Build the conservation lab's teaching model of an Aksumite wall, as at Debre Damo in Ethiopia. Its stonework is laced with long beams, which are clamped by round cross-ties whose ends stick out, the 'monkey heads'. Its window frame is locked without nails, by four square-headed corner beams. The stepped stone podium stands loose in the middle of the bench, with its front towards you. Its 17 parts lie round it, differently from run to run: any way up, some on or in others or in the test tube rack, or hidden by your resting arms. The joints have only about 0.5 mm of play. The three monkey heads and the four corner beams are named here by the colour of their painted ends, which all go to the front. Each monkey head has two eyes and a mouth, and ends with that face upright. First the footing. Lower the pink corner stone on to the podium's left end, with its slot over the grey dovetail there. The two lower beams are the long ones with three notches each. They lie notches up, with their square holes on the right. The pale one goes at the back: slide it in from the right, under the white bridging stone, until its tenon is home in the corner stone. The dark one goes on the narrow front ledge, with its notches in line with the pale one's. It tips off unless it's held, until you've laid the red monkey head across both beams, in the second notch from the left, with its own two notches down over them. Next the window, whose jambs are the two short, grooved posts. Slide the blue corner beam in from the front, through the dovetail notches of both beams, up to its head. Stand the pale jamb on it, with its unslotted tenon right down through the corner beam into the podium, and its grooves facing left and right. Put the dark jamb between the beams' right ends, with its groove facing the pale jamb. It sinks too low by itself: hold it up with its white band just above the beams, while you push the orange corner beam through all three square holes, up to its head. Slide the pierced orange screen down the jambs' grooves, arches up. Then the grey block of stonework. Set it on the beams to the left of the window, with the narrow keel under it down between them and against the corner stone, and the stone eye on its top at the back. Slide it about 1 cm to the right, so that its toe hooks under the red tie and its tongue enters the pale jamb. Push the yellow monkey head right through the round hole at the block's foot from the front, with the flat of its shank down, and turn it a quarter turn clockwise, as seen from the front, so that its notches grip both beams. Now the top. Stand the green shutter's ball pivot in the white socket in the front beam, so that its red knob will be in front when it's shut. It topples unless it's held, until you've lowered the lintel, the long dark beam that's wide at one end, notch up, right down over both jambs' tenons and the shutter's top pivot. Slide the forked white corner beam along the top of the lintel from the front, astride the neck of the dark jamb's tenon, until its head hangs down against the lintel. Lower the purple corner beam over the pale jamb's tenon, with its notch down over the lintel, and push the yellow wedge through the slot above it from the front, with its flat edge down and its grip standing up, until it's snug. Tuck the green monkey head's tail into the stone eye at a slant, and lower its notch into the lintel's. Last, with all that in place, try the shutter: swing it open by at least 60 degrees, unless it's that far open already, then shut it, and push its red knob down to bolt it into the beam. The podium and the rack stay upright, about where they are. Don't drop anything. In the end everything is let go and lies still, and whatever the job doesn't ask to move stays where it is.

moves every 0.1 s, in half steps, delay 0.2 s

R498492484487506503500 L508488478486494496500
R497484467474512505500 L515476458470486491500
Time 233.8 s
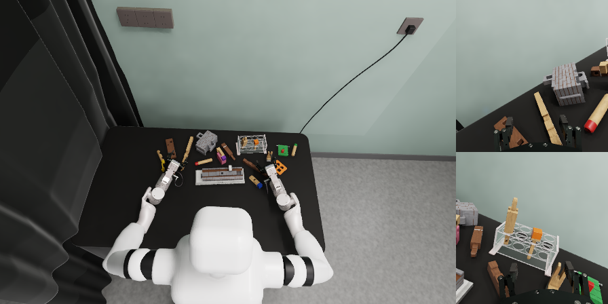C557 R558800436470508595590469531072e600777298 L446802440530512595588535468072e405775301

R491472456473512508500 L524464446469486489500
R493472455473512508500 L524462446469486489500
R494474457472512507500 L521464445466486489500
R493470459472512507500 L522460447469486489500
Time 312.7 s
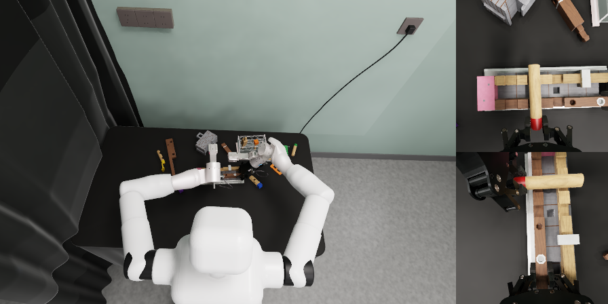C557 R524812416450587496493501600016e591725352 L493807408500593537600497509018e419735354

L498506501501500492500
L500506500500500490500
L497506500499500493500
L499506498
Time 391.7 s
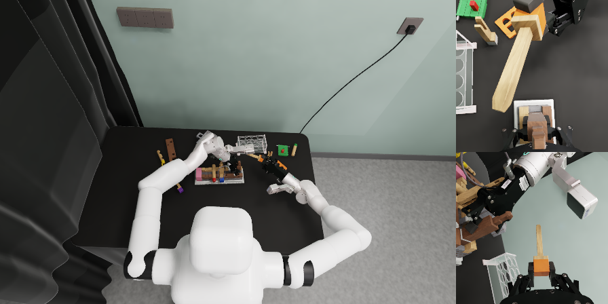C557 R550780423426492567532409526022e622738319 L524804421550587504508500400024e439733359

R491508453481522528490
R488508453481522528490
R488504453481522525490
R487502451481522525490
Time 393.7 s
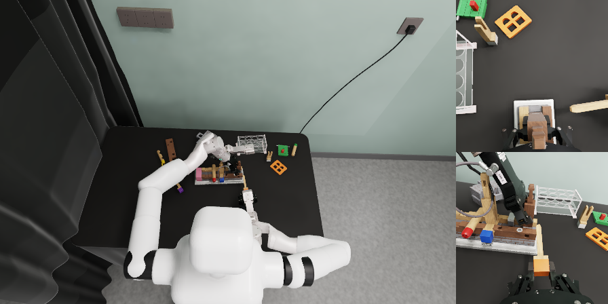C557 R533803389492536593598488513022e614761310 L524804421550587504508500400024e439733359

R482524504487506510490
R482522504489506509490
R488516504492506506490e481526482
R490512503494504505490e483526478
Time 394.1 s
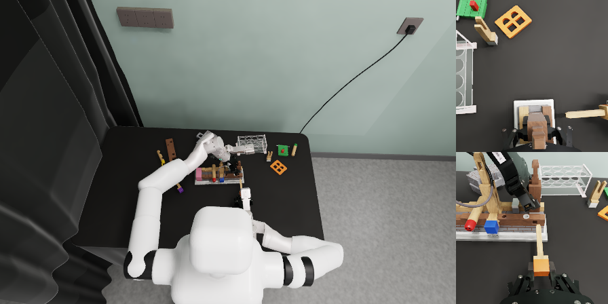C557 R529809388493547588599497510022e610766309 L524804421550587504508500400024e439733359

R498508507
R498504514
R498500517
R498498517e491510492
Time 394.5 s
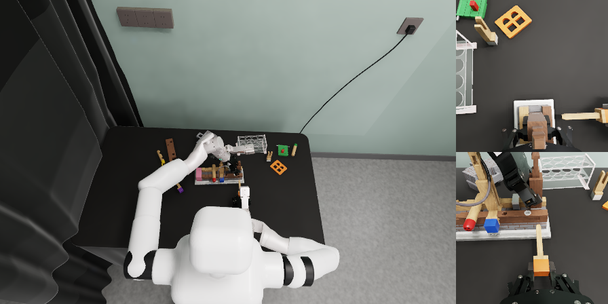C557 R527812389494550586600500507022e607770307 L524804421550587504508500400024e439733359

R498498514e492512486
R501502507
hold
hold
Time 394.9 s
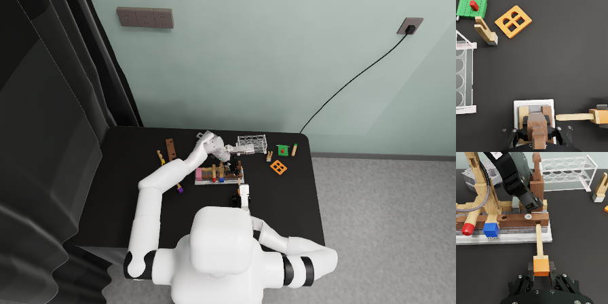C557 R527812392494550587600500507022e605771306 L524804421550587504508500400024e439733359

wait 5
L500500500500500500509
hold
hold
hold
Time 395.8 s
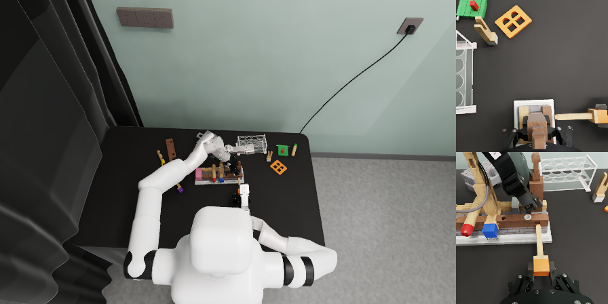C557 R527812392494550587600500507022e605771306 L524804421550587504508500400024e439733359

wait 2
R498498501500500500509
R497498505
R497498510
R500498510
R500498510e491510489
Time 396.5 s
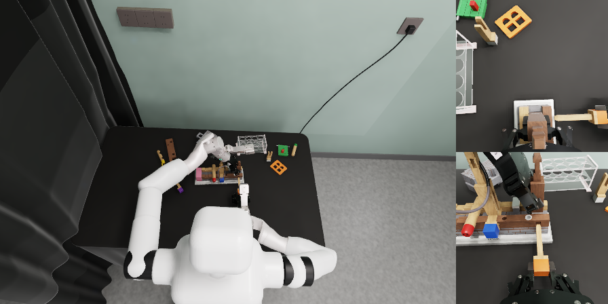C557 R526812393494550587600500507022e605772306 L524804421550587504508500400024e439733359

R499500508e489514486
R501502507
R501500507
R499500508
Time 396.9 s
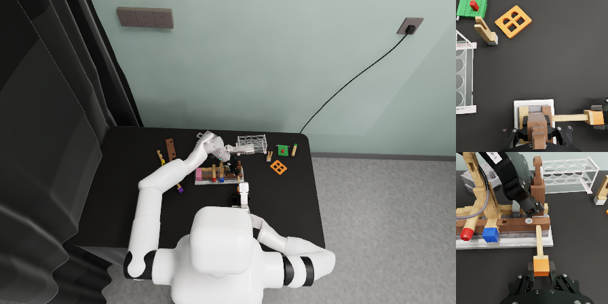C557 R526811394494550587600500507022e603773305 L524804421550587504508500400024e439733359

R499498511
R499498511e491510492
R499498511e489512489
R501502507
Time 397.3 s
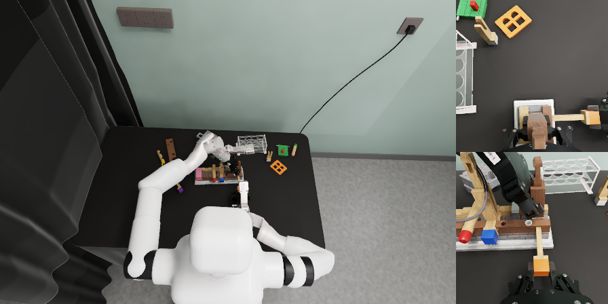C557 R526811396494550587600500507022e603773305 L524804421550587504508500400024e439733359

R500500510
R500500510
R500498510
R500498510
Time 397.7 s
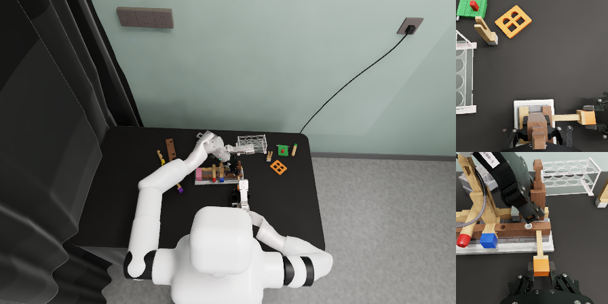C557 R526812398494550587600500507022e601775304 L524804421550587504508500400024e439733359

R499498511e491508495
R499498511e489510493
R500500510
R499500506
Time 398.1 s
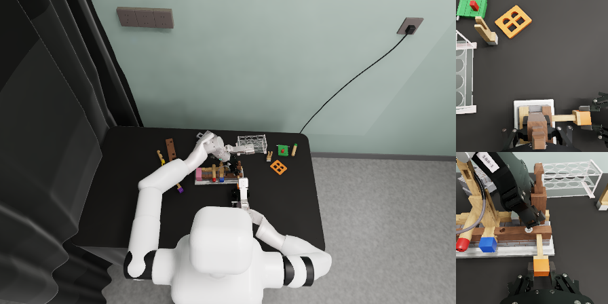C557 R526811400494550587600500507022e600775304 L524804421550587504508500400024e439733359

hold
hold
hold
R501498504
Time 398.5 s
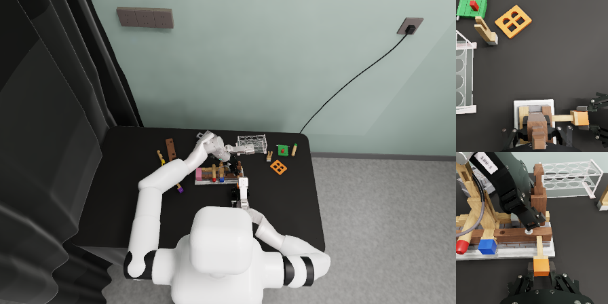C557 R526812401494550587600500507022e599776304 L524804421550587504508500400024e439733359

R501498507
R500498510
R500498513
R500498513
R500498510
R500498510e492506496
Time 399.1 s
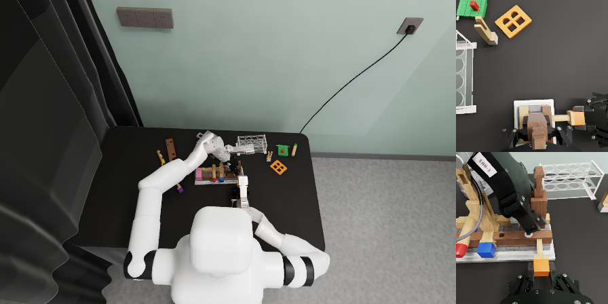C557 R525812402494550586600500507022e599776305 L524804421550587504508500400024e439733359

R500498510e491508495
R499498508
R499500508
R499500508
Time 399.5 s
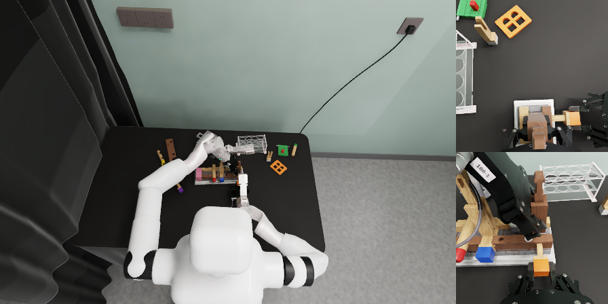C557 R525811404494550587600500507022e598777305 L524804421550587504508500400024e439733359

R500498510
R501498507
R501498504
hold
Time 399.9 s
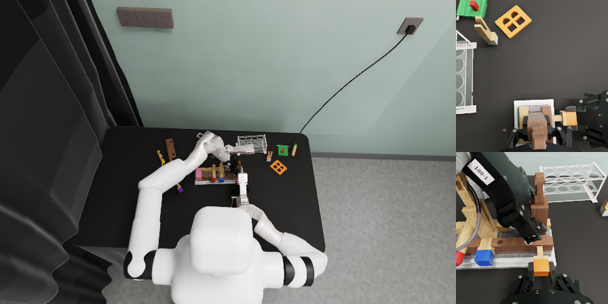C557 R525812406494550586600500507022e597777306 L524804421550587504508500400024e439733359

hold
R501498507
R500498513
R500498516
R500498516
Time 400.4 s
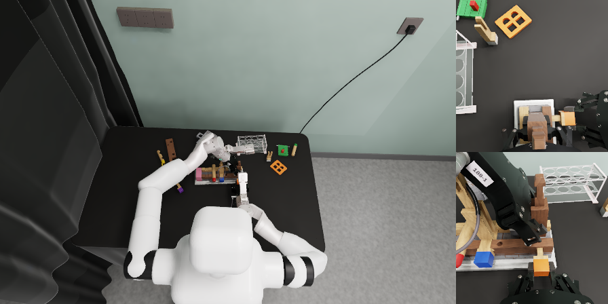C557 R525811407494550586600500507022e597777306 L524804421550587504508500400024e439733359

R500498510
R500498510
R500500513
R500500510
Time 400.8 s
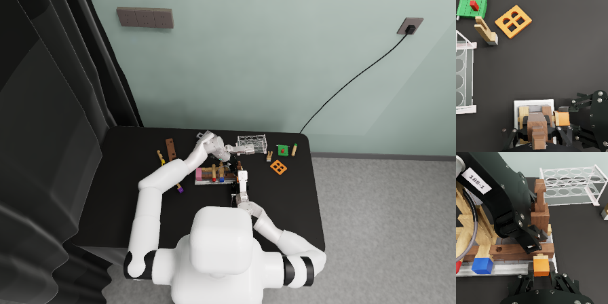C557 R525811409494550586600500507022e596777307 L524804421550587504508500400024e439733359

R501498504
hold
hold
hold
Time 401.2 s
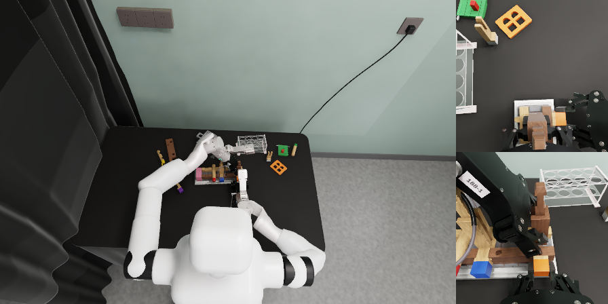C557 R525812410494550586600500507022e595777308 L524804421550587504508500400024e439733359

R500498503500500500514 L500500500500500500514
R500498503500500500510 L500500500500500500510
R500502500500500500506 L500500500500500500506
R499504498
hold
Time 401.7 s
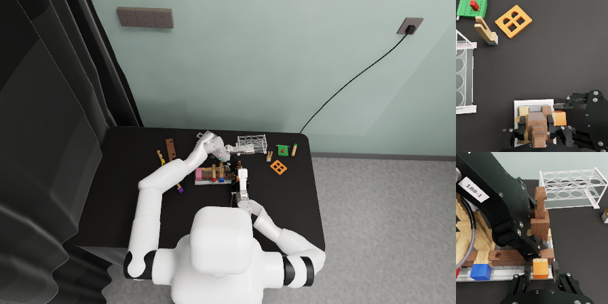C557 R525811411494550587600500507032e596777308 L524804421550587504508500400034e439733359

hold
R500494484 L492486499
R501486472 L483470498
R501484469 L478462502
R501488472 L484464502
R500490477 L488472501
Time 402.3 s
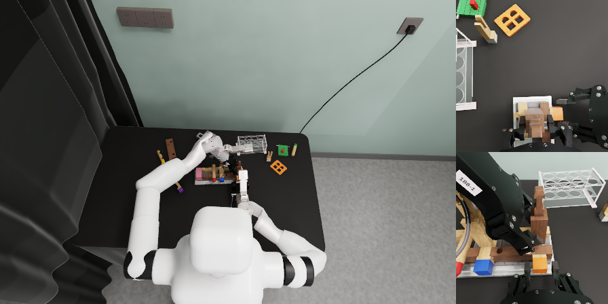C557 R525809408494549587600500507032e596777307 L522801421549587503508499400034e437732359

R499496486 L494482502
R501500494 L494484502
L493484501
Re494508489 L492480503
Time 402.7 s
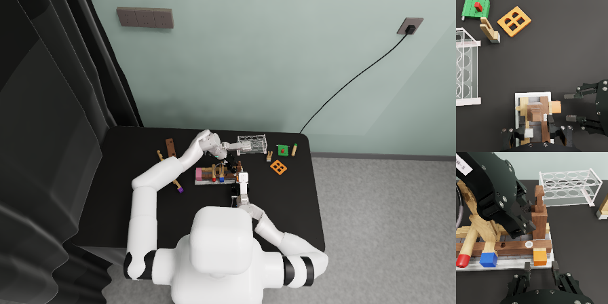C557 R525807405494549587600500507032e598777305 L520797421549587503508500400034e434730359

Re493508488 L494480502
L493480501
L493484501
L497490502
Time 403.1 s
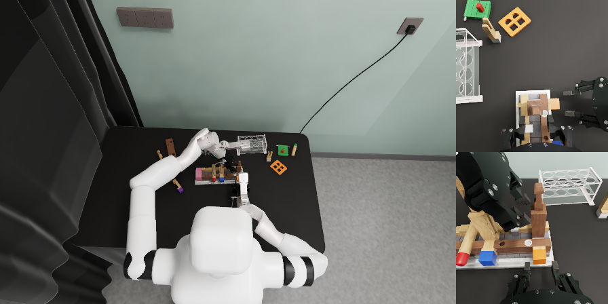C557 R526808404494550586600500507032e597777304 L518794420549587503508500400034e432728359

L501494502
L501494502
L501494502
L501494502
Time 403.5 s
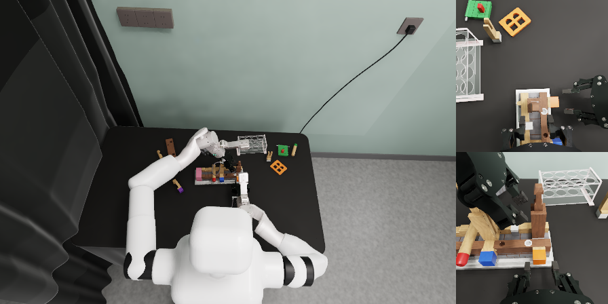C557 R526808404494550587600500507032e597777304 L518793421549587504508500400034e431728359

hold
hold
hold
hold
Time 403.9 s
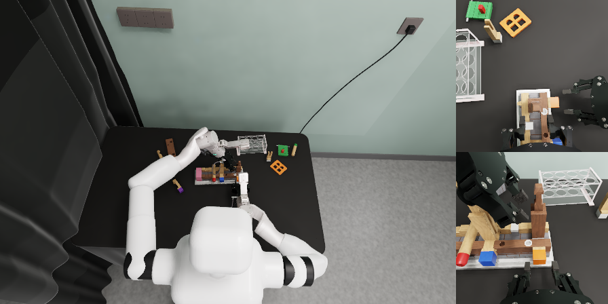C557 R526808404494550587600500507032e597778304 L518793421550587504508500400034e431728359

R527484505500512500491
R551470510500524500491
R550470512500522500494
R551480513498524501500
R562486517498528501500e468522482
R547490514501522502500e466524476
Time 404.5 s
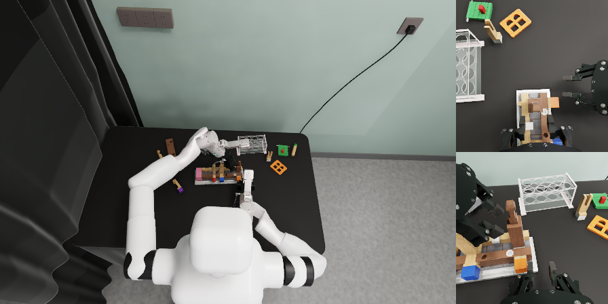C557 R535803406506550586600499493024e595779303 L518793421550587504508500400034e431728359

R551506513500524503500
R562512520498528501500
R552506520499522498500
R549508520500522500500e454520487
